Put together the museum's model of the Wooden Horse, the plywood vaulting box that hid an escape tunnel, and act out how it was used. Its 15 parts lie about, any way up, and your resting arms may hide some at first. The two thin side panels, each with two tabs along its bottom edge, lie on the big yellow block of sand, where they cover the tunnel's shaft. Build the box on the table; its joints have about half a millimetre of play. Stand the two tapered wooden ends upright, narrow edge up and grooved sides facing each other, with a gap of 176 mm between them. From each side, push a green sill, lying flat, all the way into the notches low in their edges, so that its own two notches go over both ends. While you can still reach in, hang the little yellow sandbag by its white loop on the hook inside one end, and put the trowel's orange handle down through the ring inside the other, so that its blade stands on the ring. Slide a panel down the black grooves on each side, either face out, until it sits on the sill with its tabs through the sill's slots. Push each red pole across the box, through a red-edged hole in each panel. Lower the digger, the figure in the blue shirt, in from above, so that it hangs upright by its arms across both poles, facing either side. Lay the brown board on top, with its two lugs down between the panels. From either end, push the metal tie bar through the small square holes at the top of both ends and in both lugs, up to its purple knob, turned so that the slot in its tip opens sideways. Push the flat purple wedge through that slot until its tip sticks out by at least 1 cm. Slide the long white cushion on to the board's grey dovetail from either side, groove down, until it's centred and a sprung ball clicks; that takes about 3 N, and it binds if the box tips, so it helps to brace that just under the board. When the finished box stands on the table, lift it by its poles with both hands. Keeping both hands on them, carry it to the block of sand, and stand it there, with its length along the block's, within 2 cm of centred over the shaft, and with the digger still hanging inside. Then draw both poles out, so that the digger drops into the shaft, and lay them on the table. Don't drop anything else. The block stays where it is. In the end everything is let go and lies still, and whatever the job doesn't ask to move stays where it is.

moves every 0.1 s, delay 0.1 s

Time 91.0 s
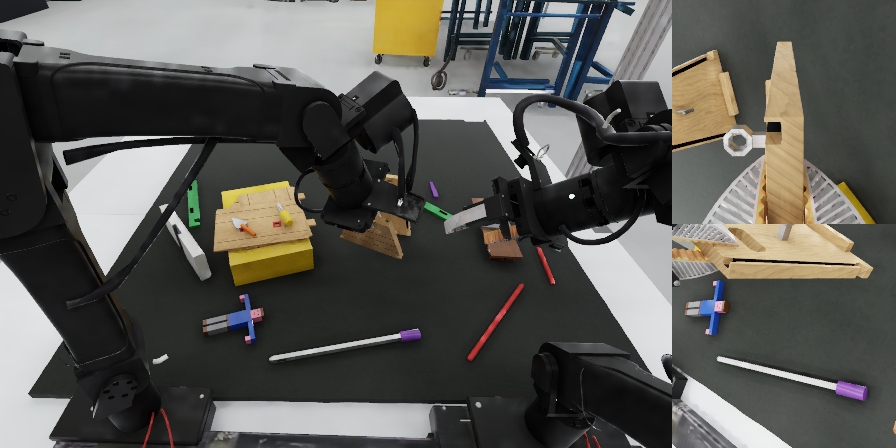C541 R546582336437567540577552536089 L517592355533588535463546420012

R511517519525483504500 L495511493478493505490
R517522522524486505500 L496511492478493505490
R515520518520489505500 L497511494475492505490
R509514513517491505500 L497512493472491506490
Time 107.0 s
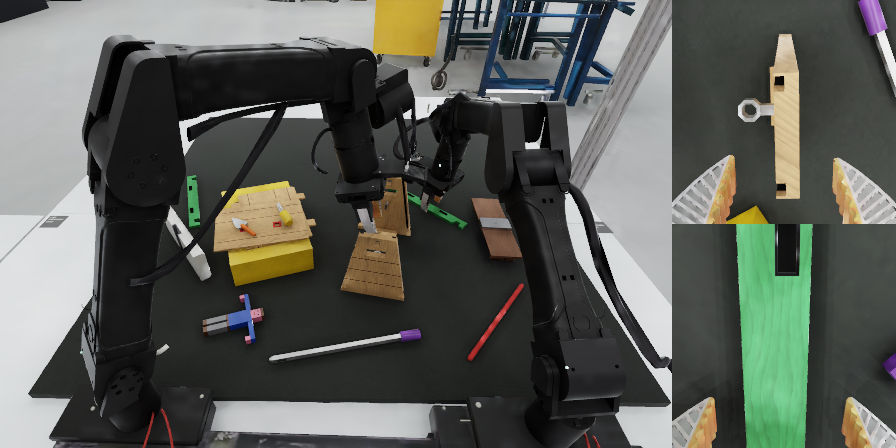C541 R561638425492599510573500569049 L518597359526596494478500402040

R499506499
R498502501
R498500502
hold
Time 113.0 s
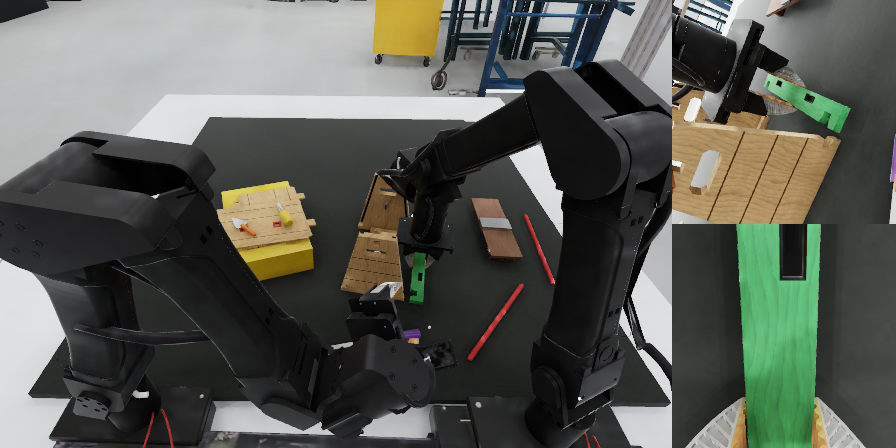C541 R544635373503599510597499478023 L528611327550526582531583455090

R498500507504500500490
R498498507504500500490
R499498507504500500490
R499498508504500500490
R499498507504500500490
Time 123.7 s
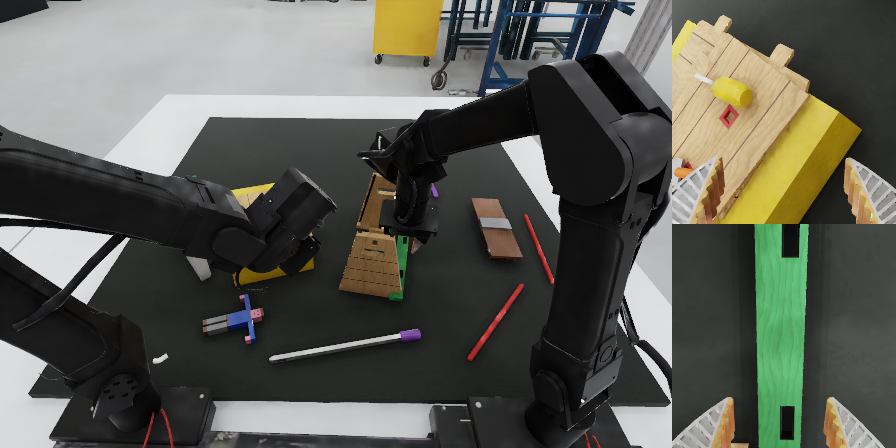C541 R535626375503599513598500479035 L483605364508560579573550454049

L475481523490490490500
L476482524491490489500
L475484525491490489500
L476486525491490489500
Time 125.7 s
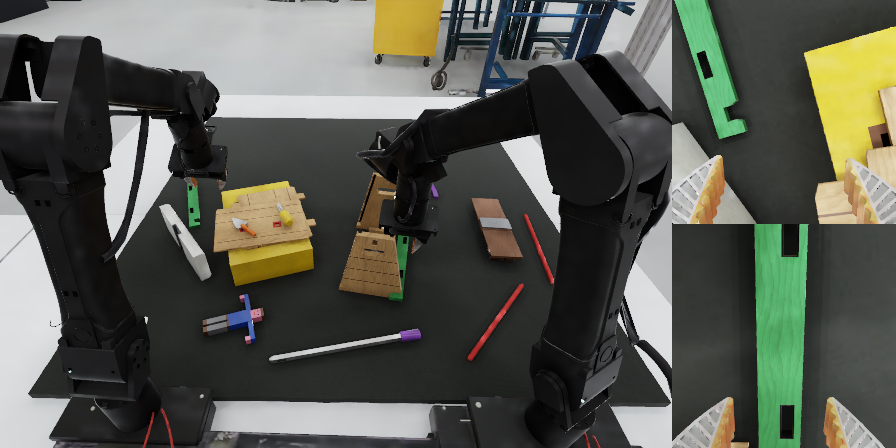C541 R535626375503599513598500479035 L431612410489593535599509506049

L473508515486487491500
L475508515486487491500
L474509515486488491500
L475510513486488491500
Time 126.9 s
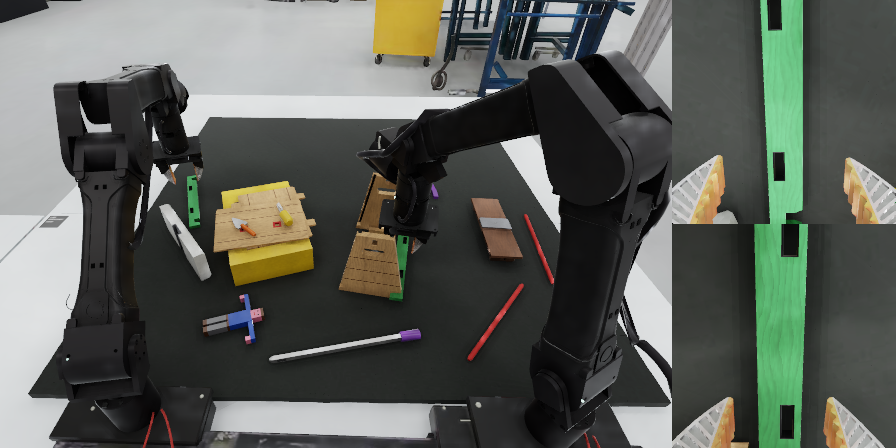C541 R535626375503599513598500479035 L411622429494599515595501532049

L498512500
L498514501499499498500
L498514500
L498513499499499498500
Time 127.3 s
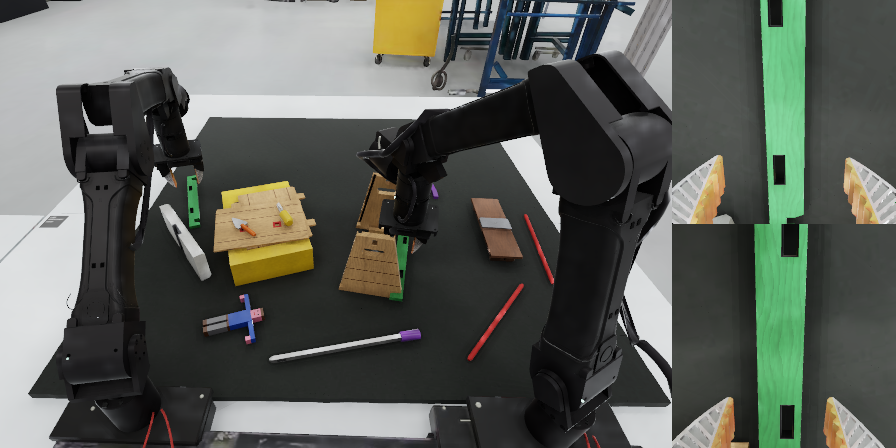C541 R535626375503599513598500479035 L411624429494599514595501532049

L499513497498499498500
L499510498498499498500
L499509497498499498500
L499509497498499498500
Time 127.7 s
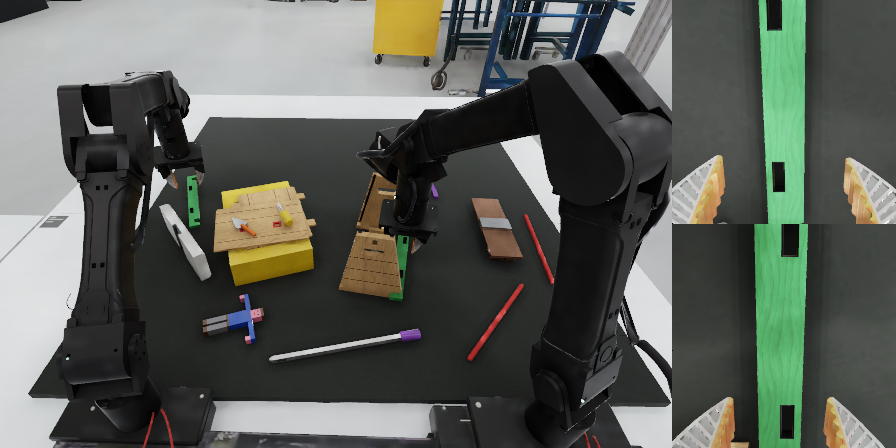C541 R535626375503599513598500479035 L411625429494599514595501532049

L499509497498499498500
L499509497498499498500
L499509497498499498500
L499508497498500498500
L499506497
L500503498
hold
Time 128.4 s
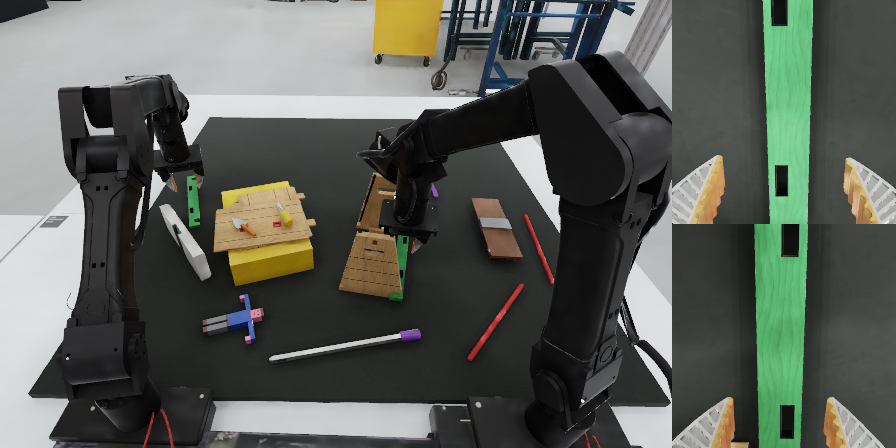C541 R535626375503599513598500479035 L411627429495599513594500533049

hold
hold
L500505502
L500511504501500500500
L500517505
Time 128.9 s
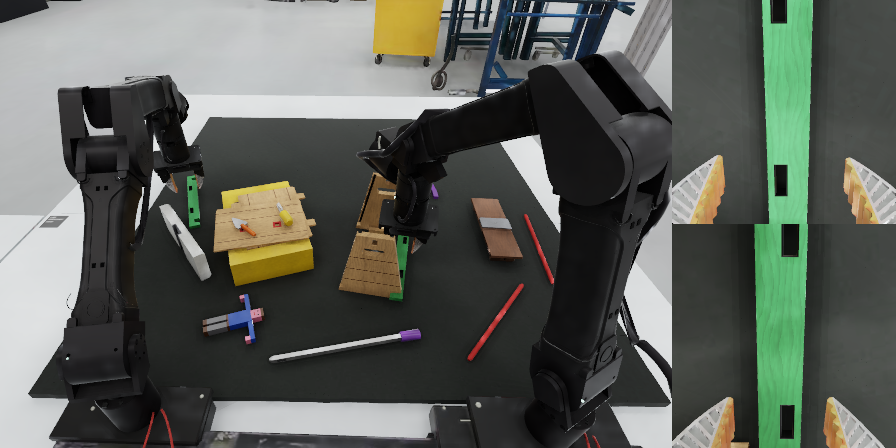C541 R535626375503599513598500479035 L411628429496599513594500533049

L499519505
L499517506
L499514505
L500511505
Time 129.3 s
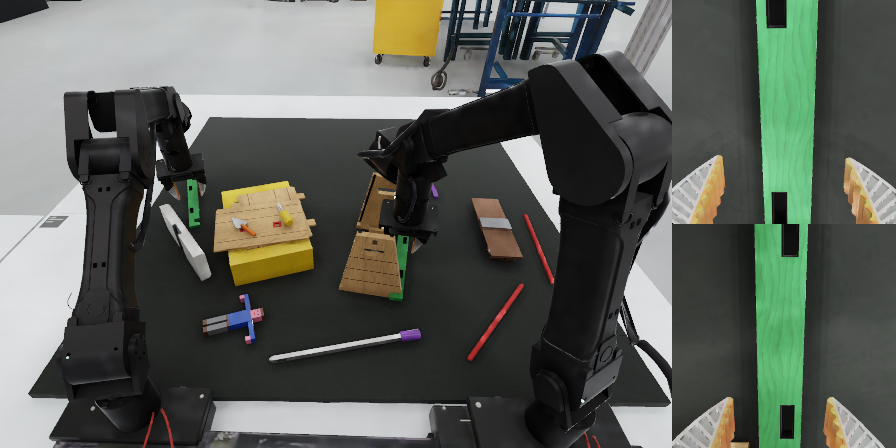C541 R535626375503599513598500479035 L411634429496599512594500533049

L500509504
L499508504
L500507503
L500507501500500500500
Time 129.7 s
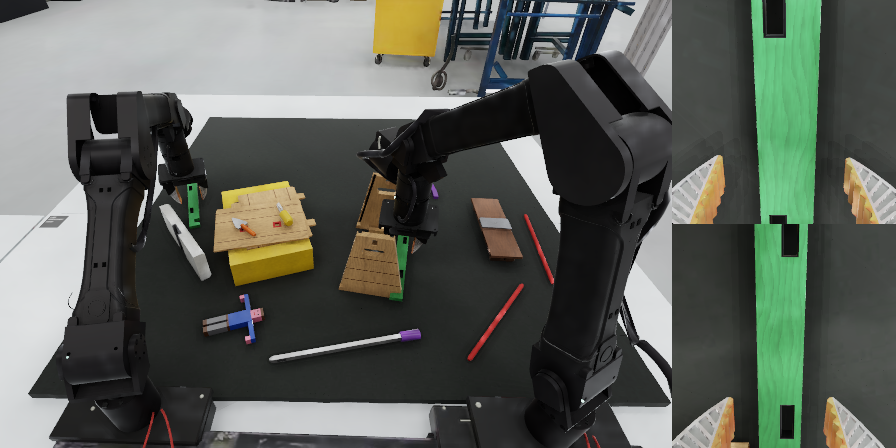C541 R535626375503599513598500479035 L411637430496599513594500533049

L500507501
L500505500
L500503500
hold
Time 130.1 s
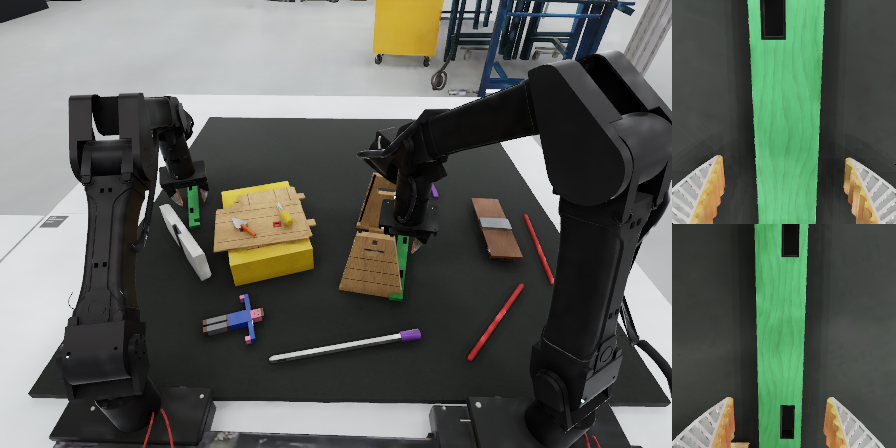C541 R535626375503599513598500479035 L411639429496599513594500533049

hold
hold
hold
L500500500499500500460
L500500500499500500460
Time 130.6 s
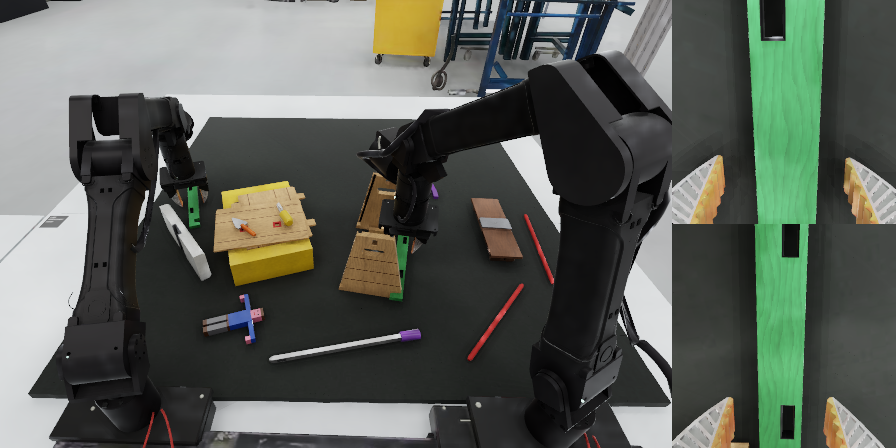C541 R535626375503599513598500479035 L411639430496599513594499533039

L500500501500500500471
L499499502500500501478
L500499502500500501478
L500499502500500500478
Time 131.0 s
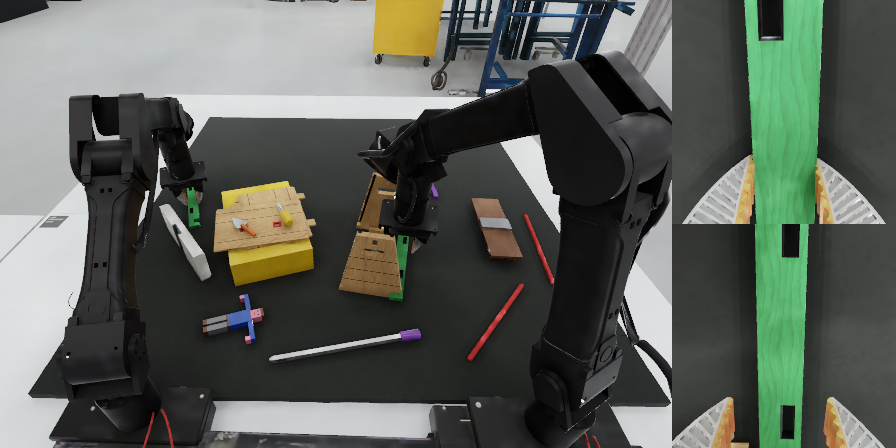C541 R535626375503599513598500479035 L411639430496599513594499533023

hold
hold
hold
hold
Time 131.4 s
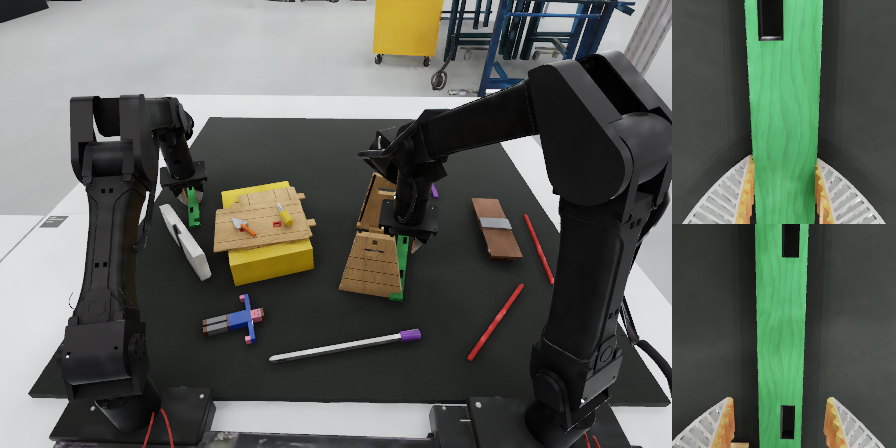C541 R535626375503599513598500479035 L411639430496599513594499533023

R502493501498500499540 L500490497499500500490
R505485502497500498540 L501481494498500500490
R506473504498499497537 L501468493
R509467502497499495516 L501457494
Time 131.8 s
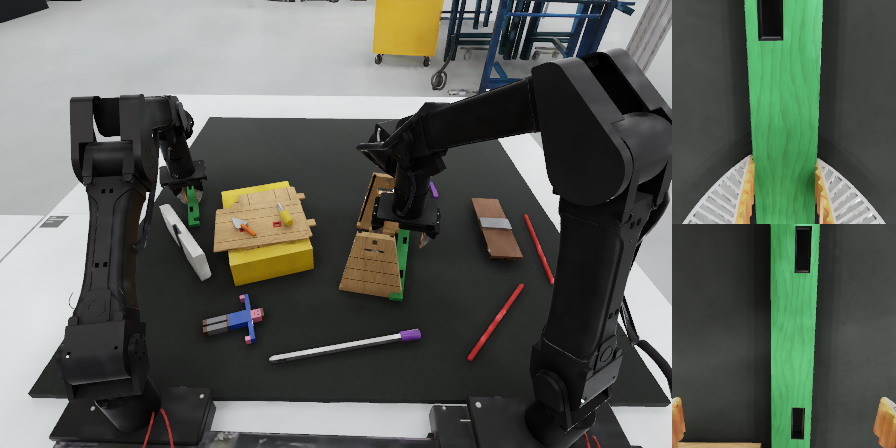C541 R534622377501599516598502479077 L411638430496599512594500533023

R506459493500497493509 L504451493
R504451487504495490500 L507449492500501500490
R503442478510493488500 L515450484499503501490
R498433473515492486500 L522447480499504501490
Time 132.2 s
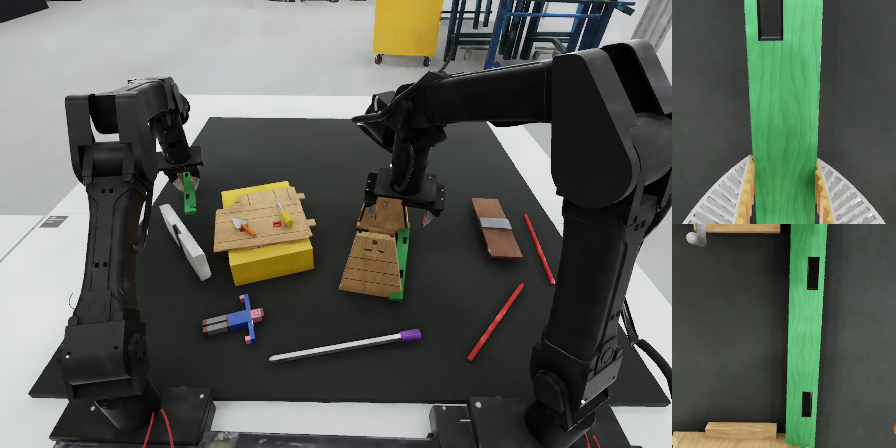C541 R532610379503598520598501482089 L411629430496599511594500533023

R497438474519492486500 L530435477501505501490
R497448477521494486500 L537423475503506501490
R505471485515498488500 L528434479503504501490
R507486489513499488500 L525442478503504501490
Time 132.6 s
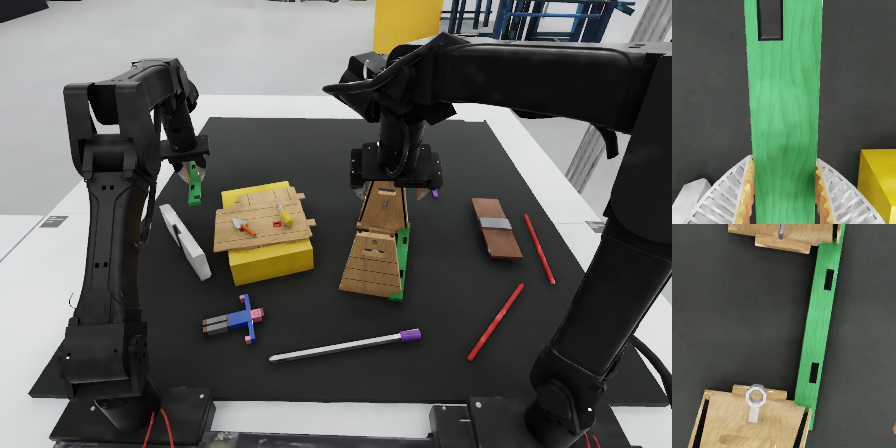C541 R525590371505592540600497494089 L419618426497599510596500527023

R508495489513500488500 L525453477502503501490
R505499486515498488500 L527453476502504501490
R502499483517497489500 L533454474503504501490
R500497487519497490500 L540457473505506501490
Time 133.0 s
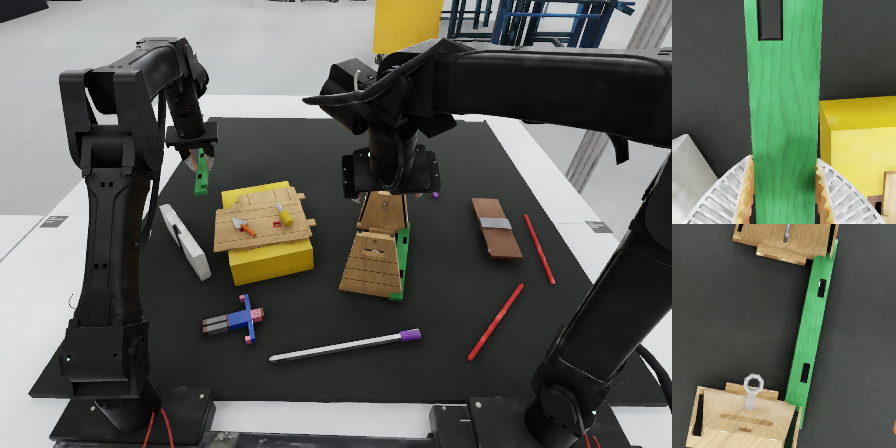C541 R523588365510586550599489499089 L427609422498599510597500523024

R500496489519498491500 L541463471505506501490
R499497491519498491500 L540469472505506501490
R500497491519499492500 L537474477507505501490
R501496491519498492500 L537477478507505500490
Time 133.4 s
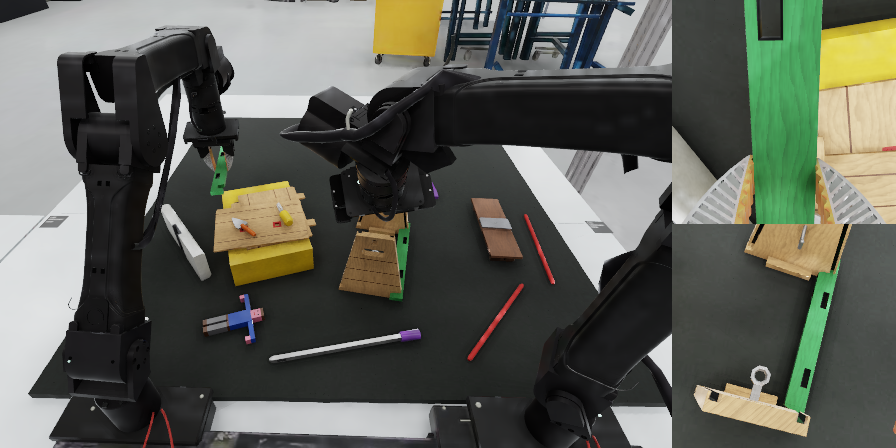C541 R519588359511577562598482505089 L442604413499600508599500514024

R503496494516500493500 L527478483508503500490
R503495494517500494500 L527477484508503500490
R502495494517499494500 L529477482508503500490
R500497490518498492500 L534477479507505500490
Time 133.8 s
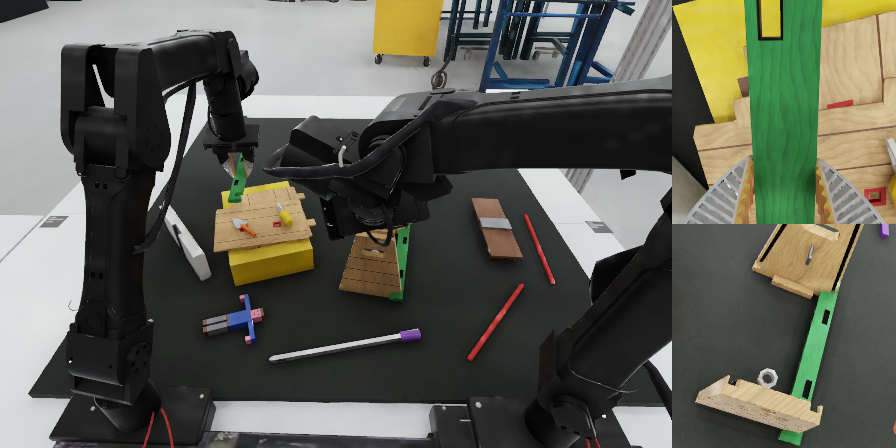C541 R516588355511568572597477508089 L453604407500600508600499508024

R502496493516499494500 L529477481507504501490
R501499494517499494500 L529478481508504500490
R501504493517499494500 L528479480508503500490
R498508490518498494500 L532479477508504500490
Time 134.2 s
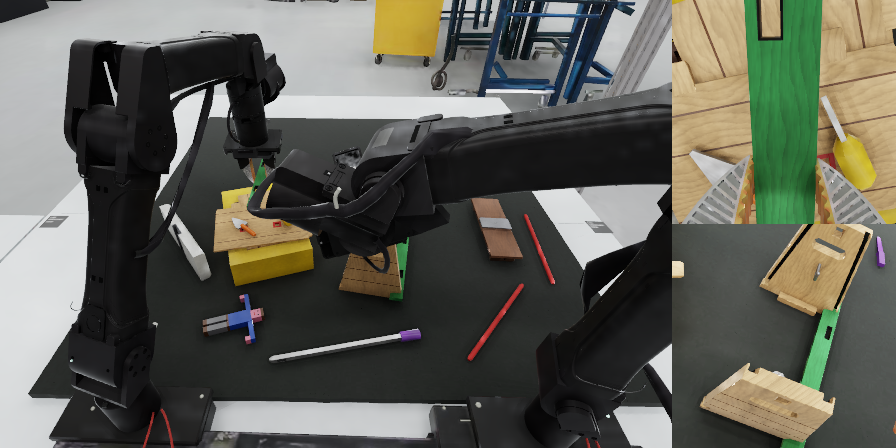C541 R513588351509559580595472510089 L464604401501600508600499501024

R499506493516499495500 L526478483508503500490
R498516494516499494500 L527481482508504500490
R497526494517499493500 L527484482507504499490
R495536491518497492500 L531486479507504499490
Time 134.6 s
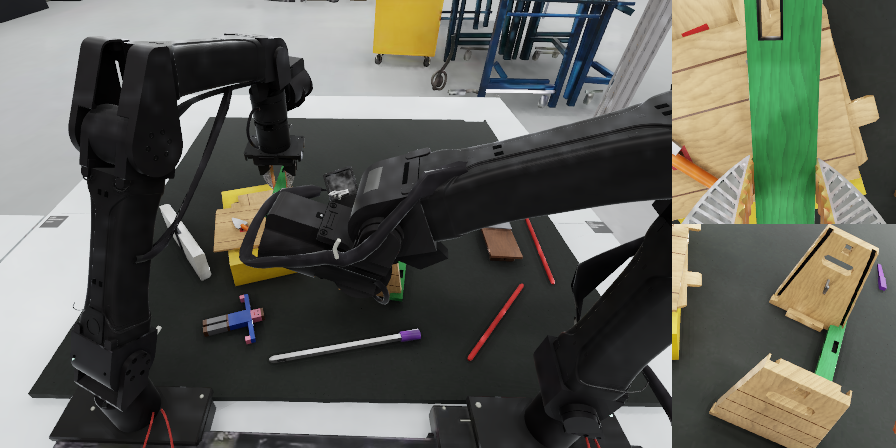C541 R510590347505549587595470512089 L475604395501600508600499495024

R497529493516498494500 L525484484508503499490
R495527496515498495500 L526486483508503498490
R493528497516498496500 L526489484508503498490
R492537496516497494500 L530491482508504498490
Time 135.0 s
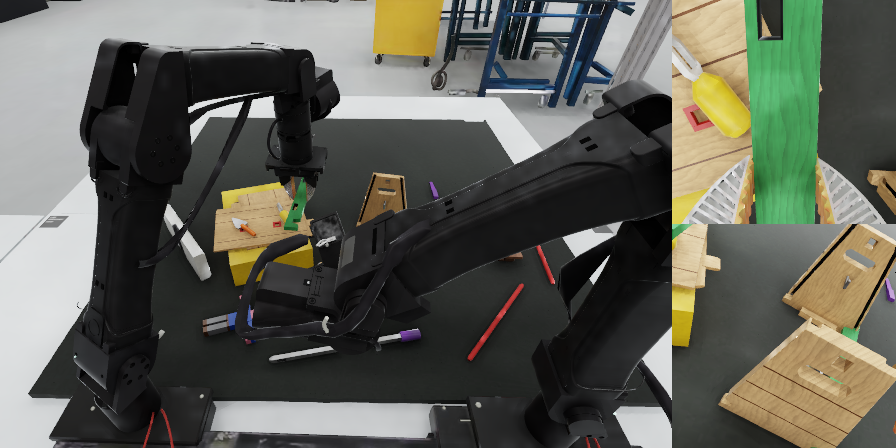C541 R507600343503540591592464513089 L486606389502600508599499489024

R496530497514498494500 L524489486508503498490
R492527506512499494500 L524497488508503498490
R488525514511499495500 L522505491508503498490
R491524515510499493500 L517506493507502498490
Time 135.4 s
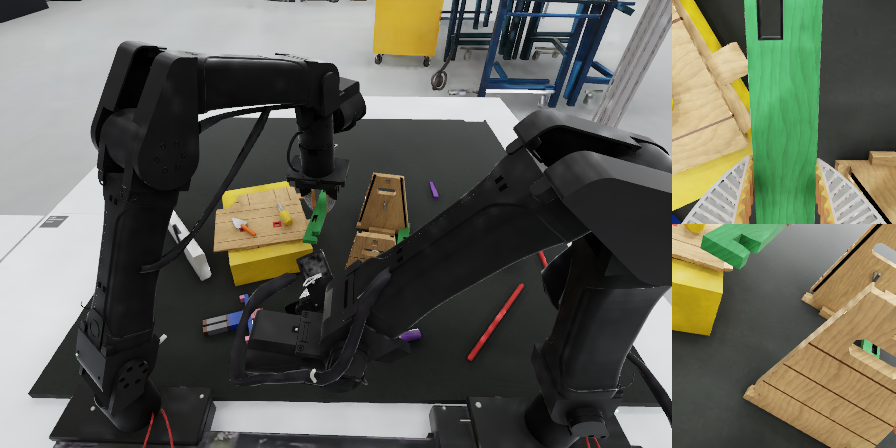C541 R502611342500533594591461514089 L495609384503600509599499483024

R499521517508501491500 L512513498507502498490
R504515519506502490500 L508520503506501498490
R508510516506503491500 L502526507505500499490
R510508511505503491500 L500528509505499499490
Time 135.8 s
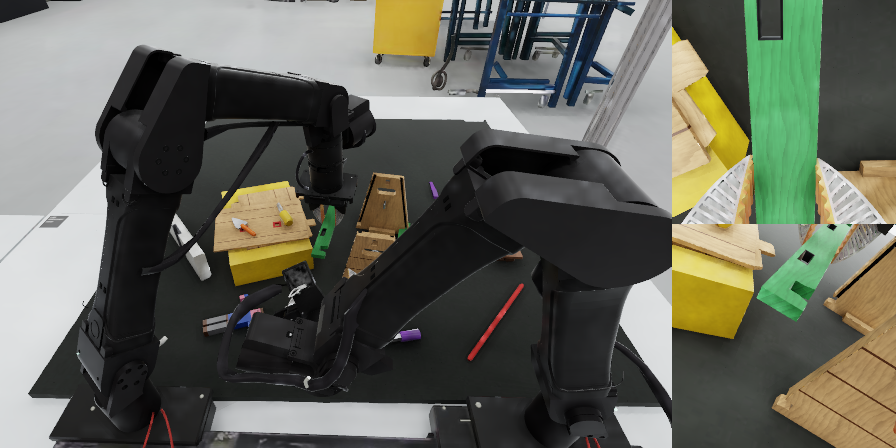C541 R497617345499531595590459515089 L499615382504599511598498480024

R512506506505502492500 L500520508504499500490
R513505505505502492500 L499519506504500500490
R514505505505503493500 L500516506504500500490
R515505505505503492500 L498516504504500500490
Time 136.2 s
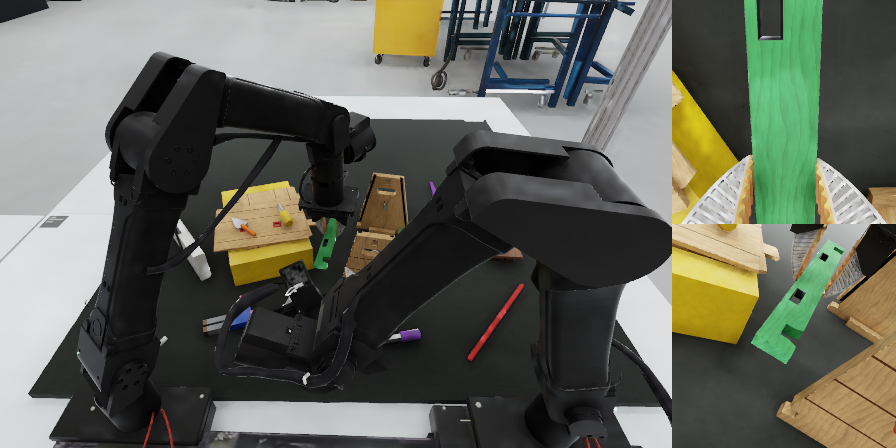C541 R497617346499530595590458515089 L500623383505599511598498480024

R514505504504503493500 L498516503
R510503503503502495500 L498514502
R505500502501501497500 L498511503
R503500501 L498510502502500501490
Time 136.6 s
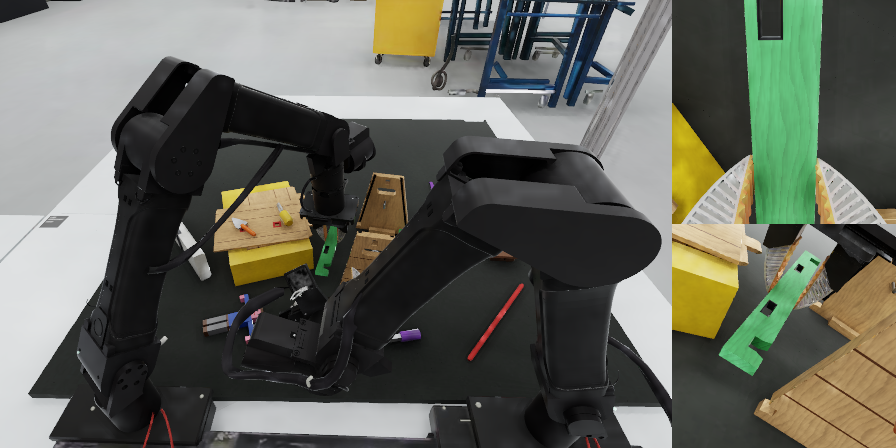C541 R500618347502527596587452511089 L500627383505599512598497480024

L497509501
L497509499
L497509498501500502490
L497506498
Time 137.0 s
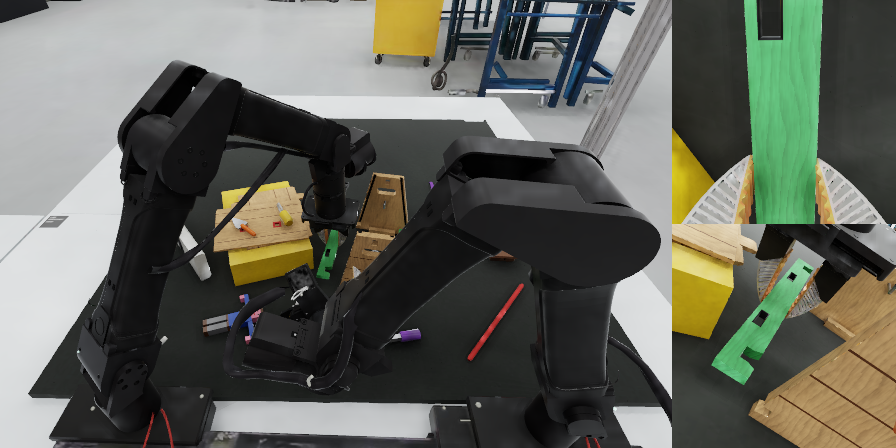C541 R500618347503526596587452510089 L500630384505599512598497480024

L496505498
L496502499
L496500499
L496500499
